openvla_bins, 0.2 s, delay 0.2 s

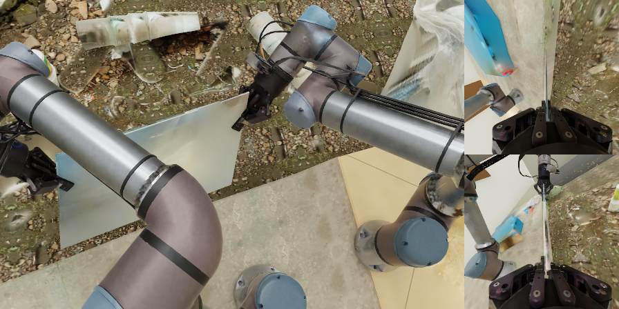R 12 -74 921, -59 74 33, -40 -62 67, 6. L -367 64 824, 53 44 73, -40 -63 67, 6. Camera 1232, 15 -27 -95

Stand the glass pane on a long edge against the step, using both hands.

130 136 130 138 125 131 0 130 136 130 137 125 132 0
